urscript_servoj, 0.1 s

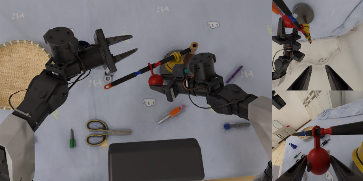R joints 27 103 -66 -8 28 -3, 387 -53 188, 31 77 -55, 69 -58 -43, 49. L joints -26 104 -98 -2 -40 -146, 443 26 374, 34 -92 -19, 92 29 25, 32. Camera 168 32 1002, 23 -2 -97, -8 -100 0
servoj([0.4777, 1.8059, -1.1568, -0.1346, 0.4815, -0.0463]) # right
rq_move(121) # right
servoj([-0.4601, 1.8177, -1.7054, -0.0345, -0.7002, -2.5472]) # left
rq_move(170) # left

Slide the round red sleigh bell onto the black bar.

servoj([0.4529, 1.8033, -1.1619, -0.1311, 0.4913, -0.0520]) # right
rq_move(238) # right
rq_move(168) # left
